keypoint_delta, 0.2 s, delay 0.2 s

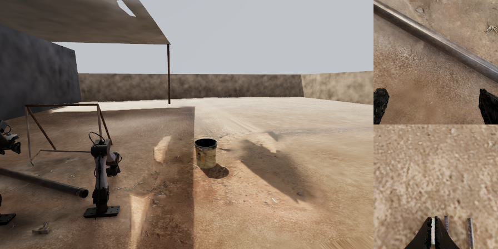R -623 759 1383, -38 75 54, 81 -1 59, 6. L -1190 468 1159, -6 88 47, 99 -1 14, 94. Camera 785, 0 23 97, 100 0 0

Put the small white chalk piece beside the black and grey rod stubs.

R498458492494506489511506501 L570545527465505513495517428
